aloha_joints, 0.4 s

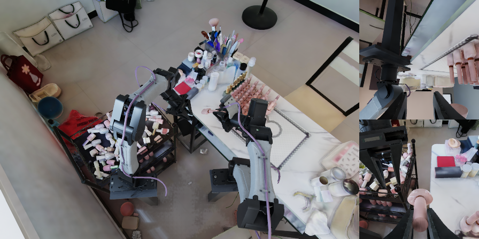R joints -12 41 35 -38 -48 -32, 228 -152 327, 64 62 -46, 68 -73 -4, 12. L joints -28 112 89 -72 44 -86, 257 -39 258, -37 -59 -71, 86 -51 -3, 25. Camera -176 21 1067, 46 -2 -89, -6 -100 -1
[-0.487, 1.952, 1.558, -1.252, 0.775, -1.498, 0.28, -0.216, 0.710, 0.619, -0.658, -0.833, -0.557, 0.13]

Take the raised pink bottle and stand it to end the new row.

[-0.372, 1.873, 1.496, -1.347, 0.663, -1.339, 0.28, -0.437, 0.838, 0.806, -0.901, -0.694, -0.492, 0.00]
